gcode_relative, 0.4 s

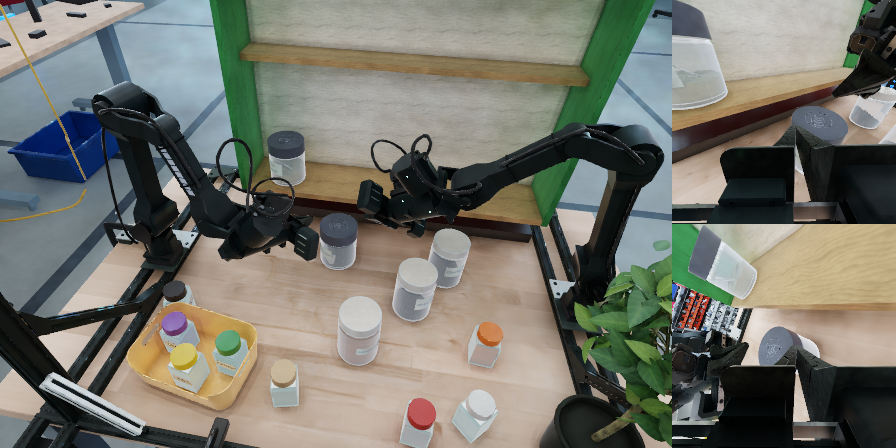R 101 -2 134, 37 71 -60, 32 -70 -64, 0. L 71 131 125, 79 -55 -26, -56 -83 5, 0. Camera -593 -34 717, 74 11 -66, 16 -99 1

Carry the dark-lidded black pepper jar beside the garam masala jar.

T1 G91 G1 X1.1 Y-1.1 Z-5.0 A0.2 B0.1 C0.9 S0.0
T2 G91 G1 X0.4 Y-0.3 Z-4.0 A1.4 B-1.4 C-1.2 S0.0
